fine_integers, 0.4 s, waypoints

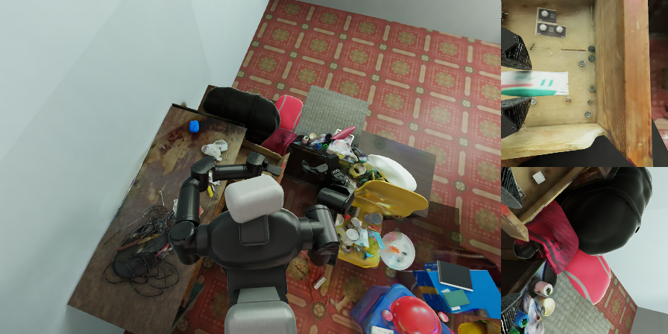R 381 -332 122, 78 23 -58, 29 -96 1, 92. L 369 -65 -110, -1 -7 -100, -90 44 -2, 31. Camera 4 3 1162, 31 -1 -95, -7 -100 -1
38069,-33239,12180,-26594,-4000,-13700,9240,36943,-6482,-10957,16394,-26246,741,3095

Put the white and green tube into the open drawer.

38069,-33239,12180,-26594,-4000,-13700,9240,36591,-6554,-17275,16389,-26245,608,4
